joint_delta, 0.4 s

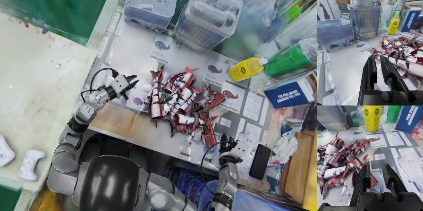R joints 60 -70 -43 -3 88 10 14, 192 -441 119, 82 -20 -53, -26 -96 -4, 25. L joints -35 16 -13 -19 -18 50 -19, 358 -22 121, 66 -72 -21, -73 -68 2, 13. Camera 149 27 875, 16 -20 -97, 15 -96 22

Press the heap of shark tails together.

R311416597609618596282501 L489474475548527461524499
